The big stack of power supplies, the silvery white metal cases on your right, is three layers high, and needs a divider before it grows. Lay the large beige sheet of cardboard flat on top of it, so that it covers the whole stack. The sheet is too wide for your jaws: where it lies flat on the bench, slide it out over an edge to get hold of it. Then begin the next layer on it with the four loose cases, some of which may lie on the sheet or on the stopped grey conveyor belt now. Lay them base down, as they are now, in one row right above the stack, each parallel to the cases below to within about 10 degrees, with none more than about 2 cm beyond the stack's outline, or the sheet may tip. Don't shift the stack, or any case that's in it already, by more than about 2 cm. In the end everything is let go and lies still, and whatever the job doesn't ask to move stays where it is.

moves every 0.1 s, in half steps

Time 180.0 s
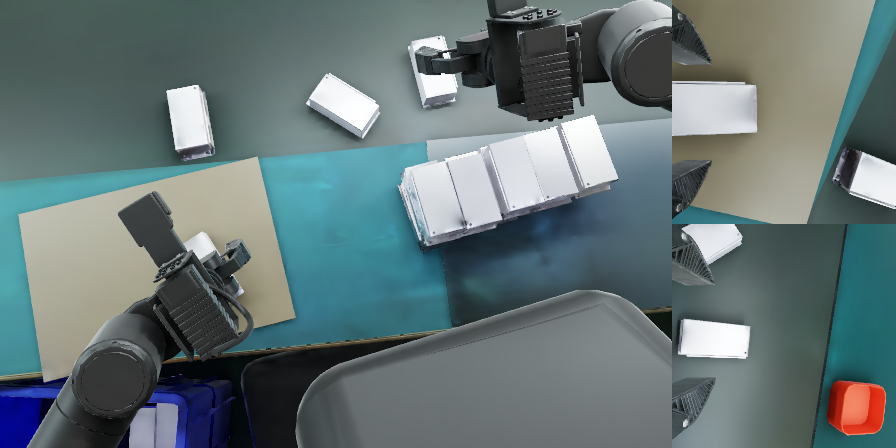C580 R541683347483583553595501530082e624619275 L453708274481594528584500555086e420644185

R536512501498506498500e440648423
R545514501498508498500e427654416
R553518502496510497500e414660411
R561522502496512497500e402662407
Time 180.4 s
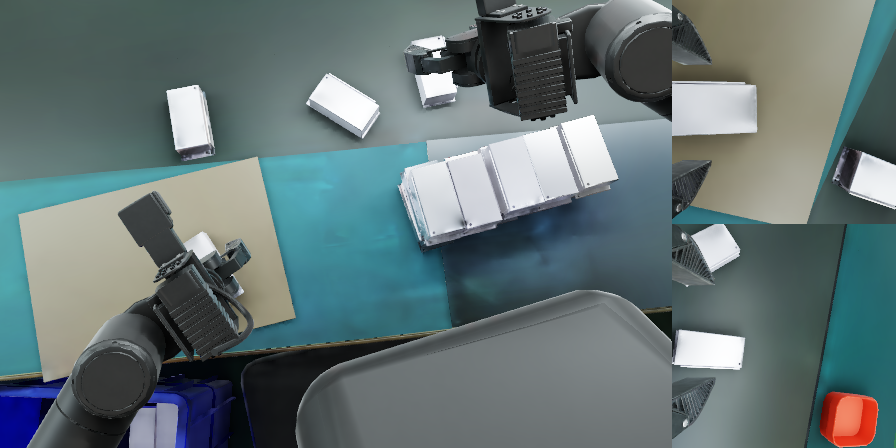C580 R538681347481583553594501533082e620626274 L453708274481594528584500555086e420644185

R569526502497514495500e406650408
R580530500495516495500e418634412
R586536499493518494500e431616417
R590540498493518494500e444600421
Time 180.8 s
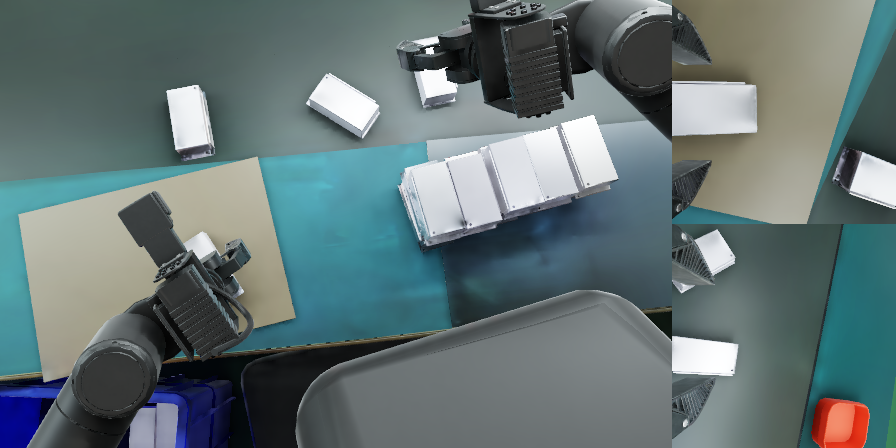C580 R535679348479582554594501535082e614635271 L453708274481594528584500555086e420644185

R593542496493518494500
R591544494493518494500
R579536493493514493500e468558445
R564526497495512493500e462556454
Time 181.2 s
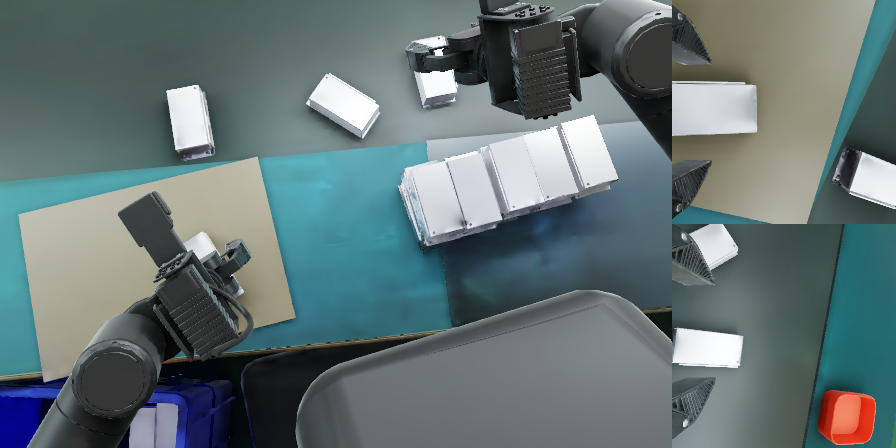C580 R538681348480582554594501533082e611640267 L453708274481594528584500555086e420644185

R566528497495514495500
R571534494495514495500
R575536495493512493500
R551528490495508497500
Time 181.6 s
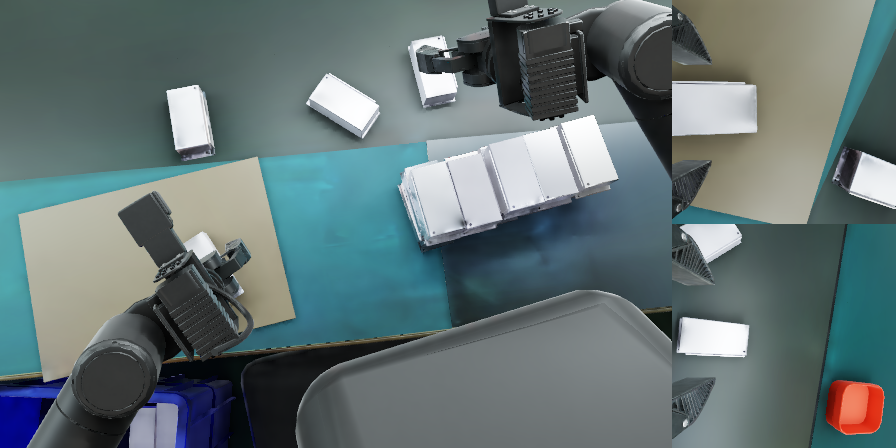C580 R542683347483583553595500530082e609643265 L453708274481594528584500555086e420644185

R535514497498508498500
R520506500
R510502500
R508502502
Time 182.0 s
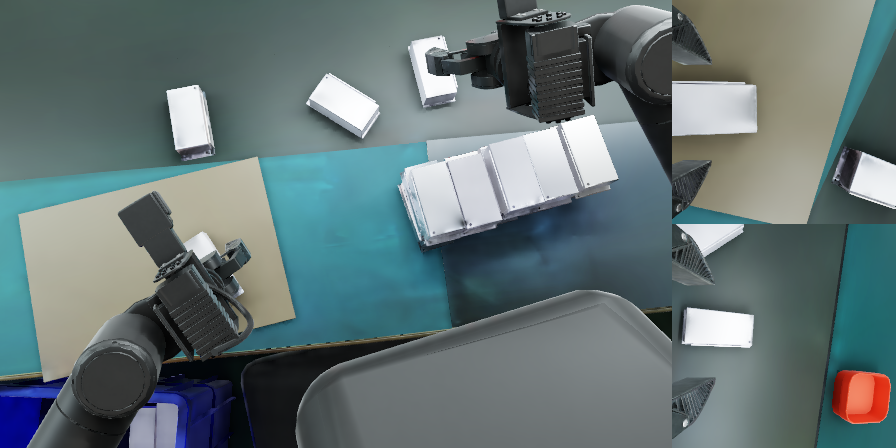C580 R546685347485584553596500527082e608645262 L453708274481594528584500555086e420644185

R506502501
hold
hold
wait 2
L496518501500498500500
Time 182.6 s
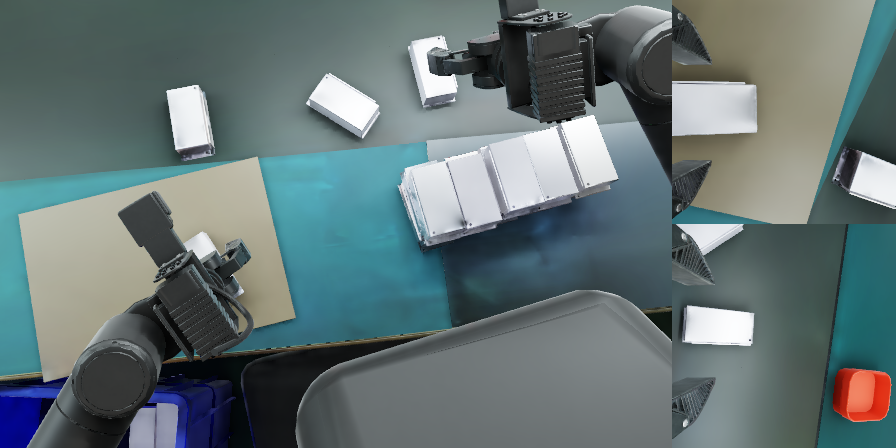C580 R546685347486584553596500527082e608645262 L453708274481594529584500555086e420644185

L489536502
L490546498498496500494
L495546495498498500494
L501530496500500500460
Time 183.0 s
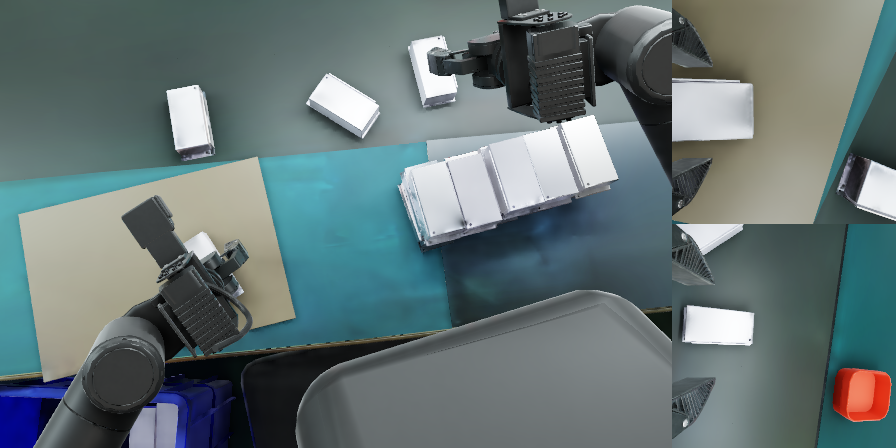C580 R546685347486584553596500527082e608645262 L452715275481594529583500556078e421645184

L501512494498500500460
L501504496498498500465
L498504498500498500484
L498504500500500500487
